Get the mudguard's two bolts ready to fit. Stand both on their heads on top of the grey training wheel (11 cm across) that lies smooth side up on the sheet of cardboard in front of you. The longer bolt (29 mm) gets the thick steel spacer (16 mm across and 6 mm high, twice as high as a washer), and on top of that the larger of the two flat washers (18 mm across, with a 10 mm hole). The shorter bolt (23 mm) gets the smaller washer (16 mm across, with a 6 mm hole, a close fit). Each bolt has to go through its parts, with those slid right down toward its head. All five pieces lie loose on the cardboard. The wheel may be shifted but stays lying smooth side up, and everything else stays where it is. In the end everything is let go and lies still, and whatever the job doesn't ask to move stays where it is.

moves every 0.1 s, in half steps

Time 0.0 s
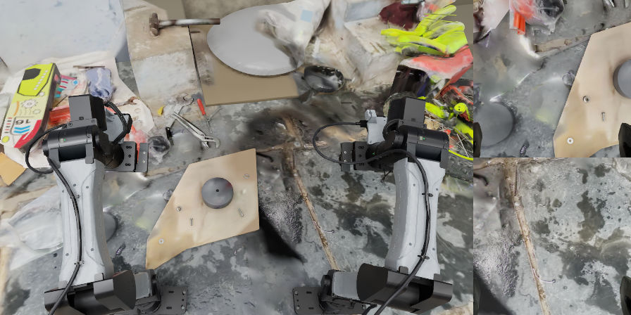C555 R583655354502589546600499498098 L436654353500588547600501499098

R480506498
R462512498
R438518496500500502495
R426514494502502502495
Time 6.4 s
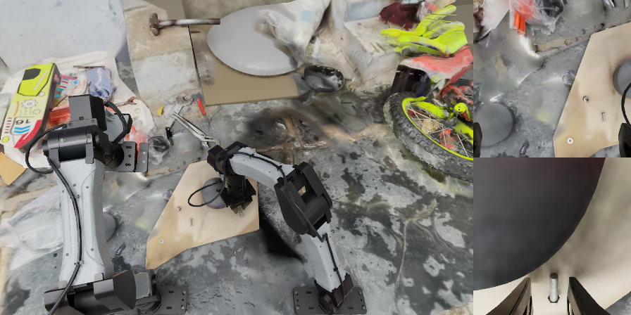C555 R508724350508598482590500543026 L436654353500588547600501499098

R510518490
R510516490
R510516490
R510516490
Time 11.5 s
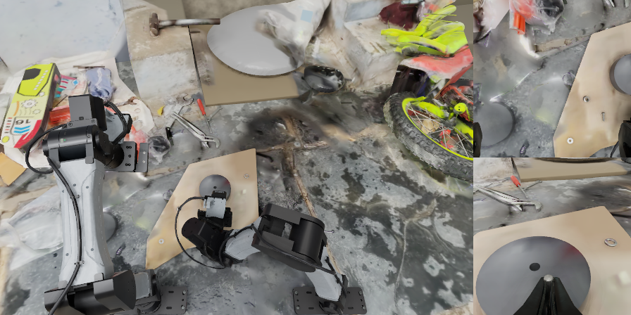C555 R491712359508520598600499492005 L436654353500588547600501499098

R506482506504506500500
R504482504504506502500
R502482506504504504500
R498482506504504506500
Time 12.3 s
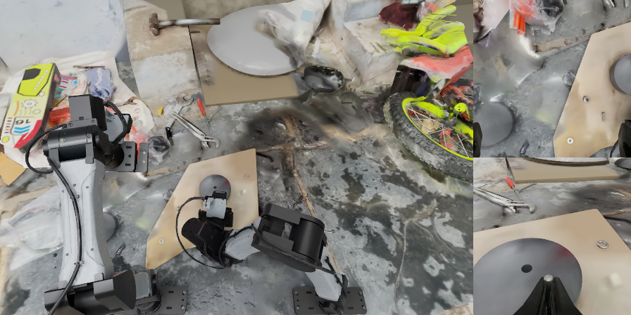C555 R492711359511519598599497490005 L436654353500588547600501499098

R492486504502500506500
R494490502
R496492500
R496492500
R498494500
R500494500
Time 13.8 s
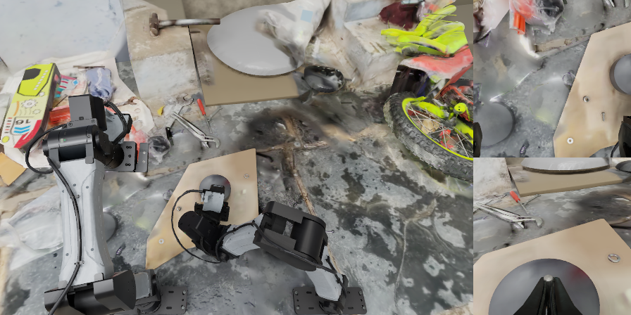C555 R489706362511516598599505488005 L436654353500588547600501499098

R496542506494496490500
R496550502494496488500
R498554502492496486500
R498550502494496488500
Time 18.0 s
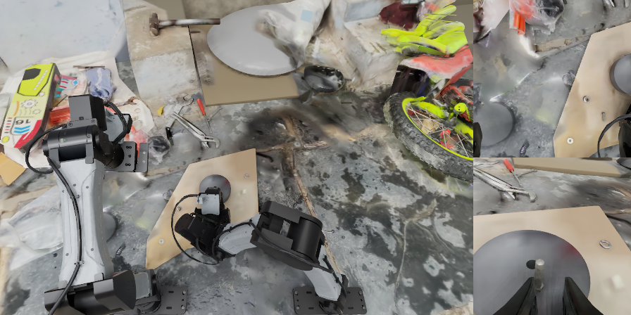C555 R489713359513527596598483492021 L436654353500588547600501499098

R420454432478488534500
R426462442482490540500
R430478442478492540505
R436486440476492532505
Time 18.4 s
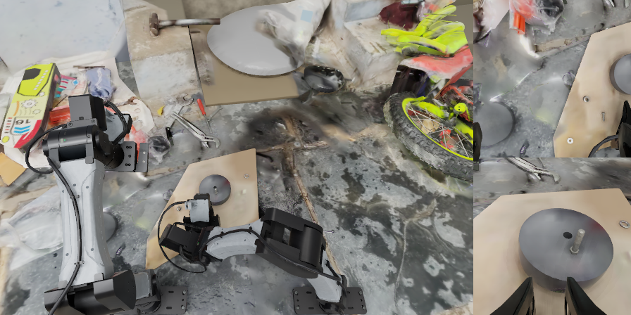C555 R481712350506539592599486499024 L436654353500588547600501499098

R438490442478492530500
R444500450480494528500
R456512460480494520500
R464518466482496516500
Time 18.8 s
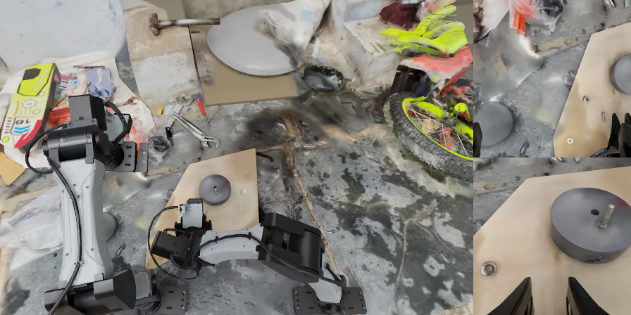C555 R474712344499549587600495504026 L436654353500588547600501499098

R468520470484496510500
R474516472488496508500
R476514478492496508500
R480514480492496508500
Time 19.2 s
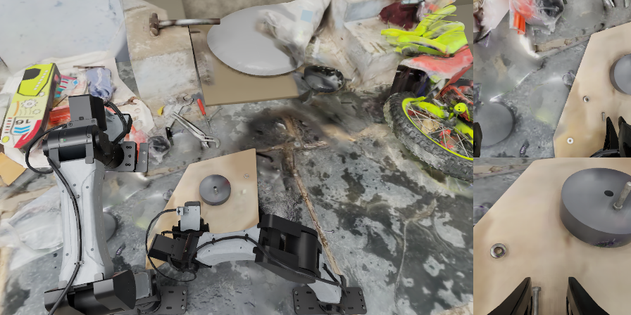C555 R472715341497554584600496506026 L436654353500588547600501499098

R482516484494498506500
R482516484494498506500
R482514484494498508500
R482506486496498508500
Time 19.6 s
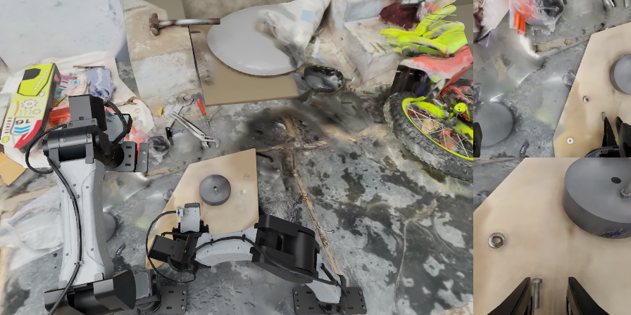C555 R472718340497556583600496507026 L436654353500588547600501499098

R484500486498498508500
R486500488498498506500
R486500488498498506500
R486498488500498506500
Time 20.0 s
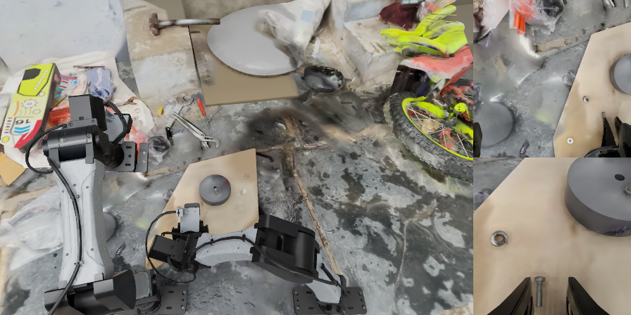C555 R471718340496557582600497507026 L436654353500588547600501499098

R488498488500500506500
R490498490
R494498496
hold
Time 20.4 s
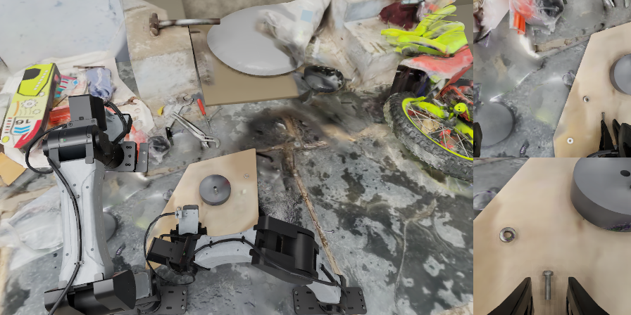C555 R470718339494557582600499507026 L436654353500588547600501499098

hold
hold
hold
hold
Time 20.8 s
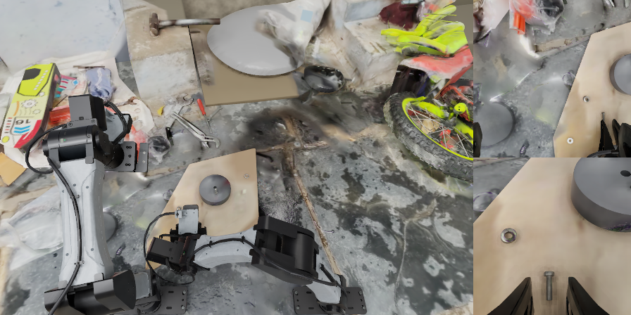C555 R470718339494557582600500507026 L436654353500588547600501499098

R500512502
R498524504
R498528504
R500526504
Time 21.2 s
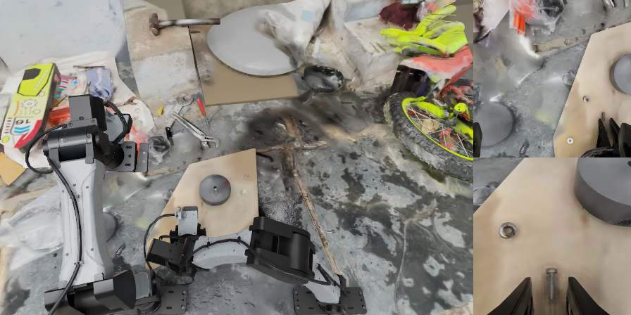C555 R469721339494557582600500507026 L436654353500588547600501499098

R502520504
R506518502
R508516502
R508516502
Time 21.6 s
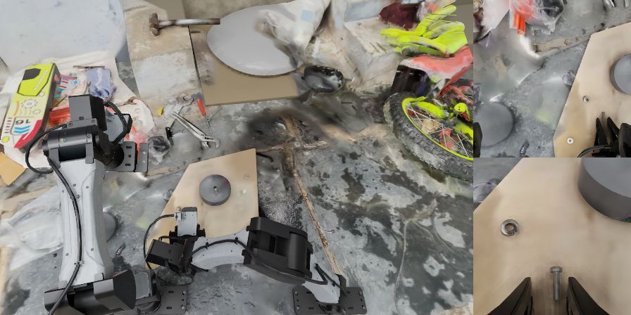C555 R469722339494557582600501507026 L436654353500588547600501499098

R510516502
R510518502
R510516502
R512516502
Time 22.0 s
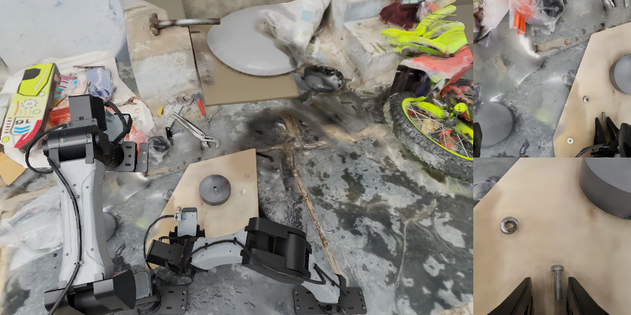C555 R468723339494557582600501507026 L436654353500588547600501499098

R512512502
R512512502
R514512502
R514512502
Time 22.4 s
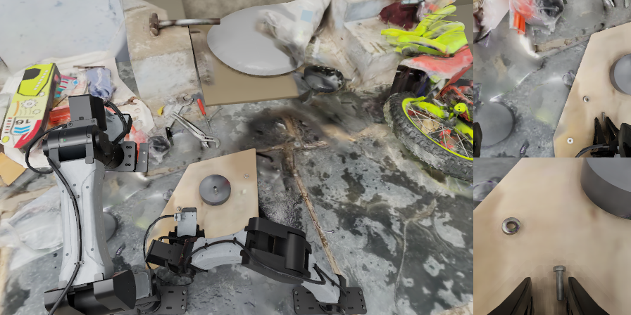C555 R468723339493557582600502507026 L436654353500588547600501499098

R514512500
R512510502500500496495
R512510502500500496495
R510508500498500496492
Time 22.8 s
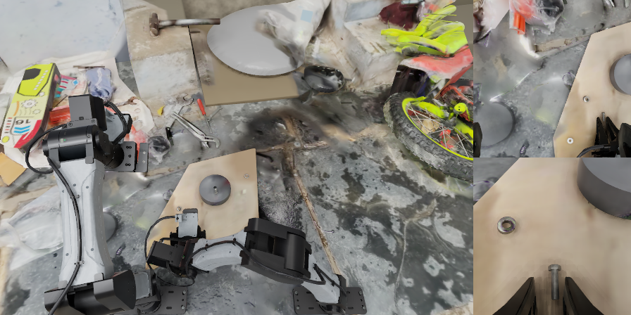C555 R469724339494555583600501507020 L436654353500588547600501499098

R504508496496498496492
R502508496496498498492
R500508496494498498493
R502508496496498498494
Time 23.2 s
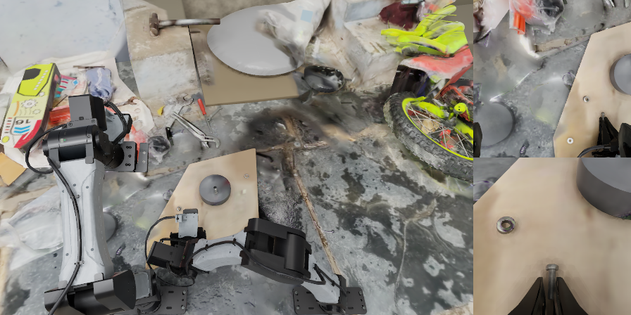C555 R469724339494555583600501507008 L436654353500588547600501499098

R500506498496498498495
R502506498496498498495
R504506498498498498495
R504506498
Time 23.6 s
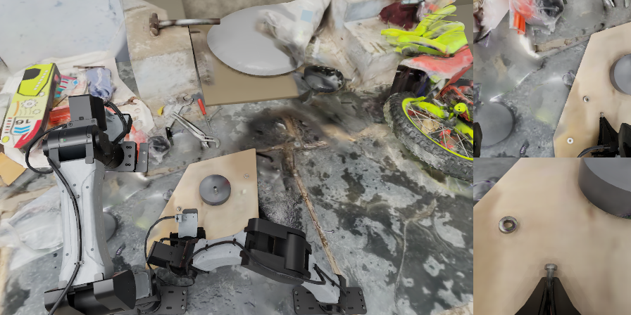C555 R469724339493555583600501507004 L436654353500588547600501499098

R504506498
R504488500494500498506
R504470500492502500500
R502458504480508508500
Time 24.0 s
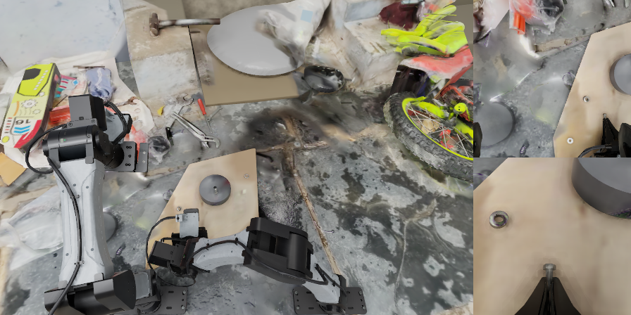C555 R471724339495557582600497508004 L436654353500588547600501499098

R490444512470514520500
R482434520466520532500
R474426526466526540500
R470418530470528544500
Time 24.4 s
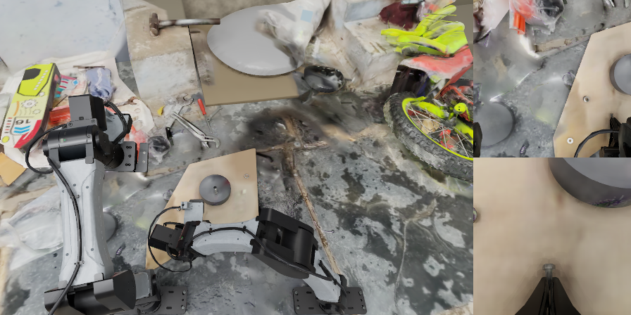C555 R475723339503575567600495502004 L436654353500588547600501499098

R464410536472530548500
R462404538476530548500
R460398540476532548500
R462400542478532548500
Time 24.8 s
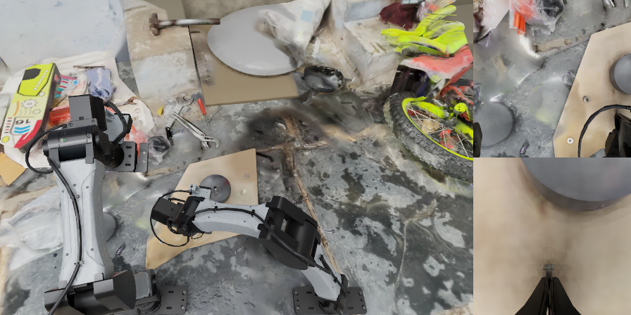C555 R477719343504589545599504485004 L436654353500588547600501499098

R464404546480532548500
R470412548480532544500
R472416548478532542500
R472422550478532540500
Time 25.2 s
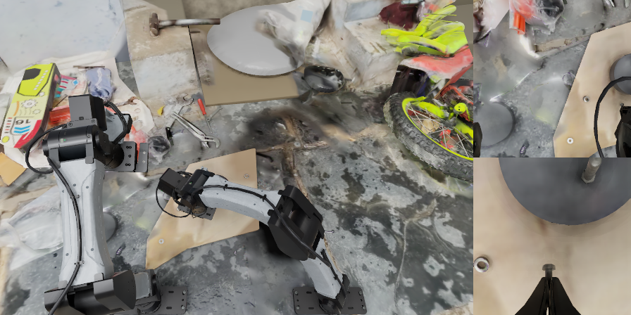C555 R478713347498596529595511470004 L436654353500588547600501499098

R474434550478532538500
R476448550478532534500
R480460548476532530500
R480462548476532530500
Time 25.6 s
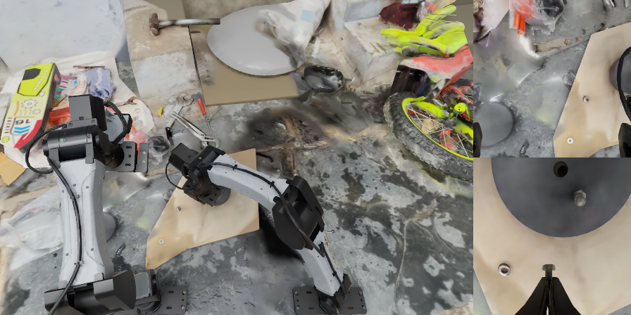C555 R479708353488599510586515451004 L436654353500588547600501499098

R480462550478532532500
R482462552478532532500
R484464552476532530500
R486468552476532530500
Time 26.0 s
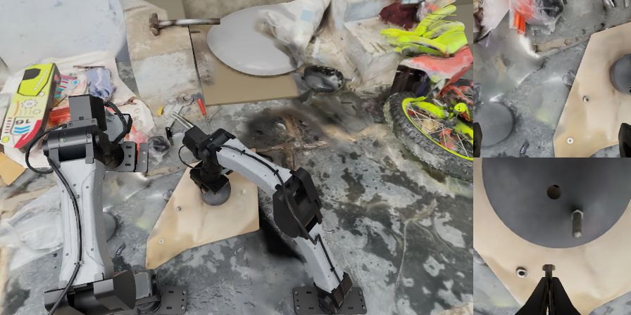C555 R481707359478597494575513435004 L436654353500588547600501499098

R484472552478532530500
R486474550478532528500
R486476550478532528500
R488482548476532528500
